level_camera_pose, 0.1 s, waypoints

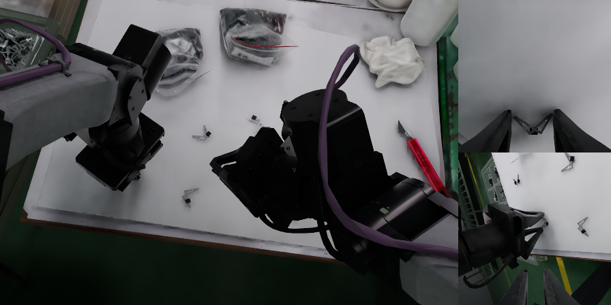R 18 572 236, -64 65 42, 54 76 -36, 11. L -114 697 284, -3 100 2, 58 0 81, 31. Camera 720, 4 91 41, 100 -4 0
R504643309436565542554576464011 L472674321497600502558500581031

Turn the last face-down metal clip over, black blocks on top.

R505643309437566541555575464010 L472675322498600503559499581023
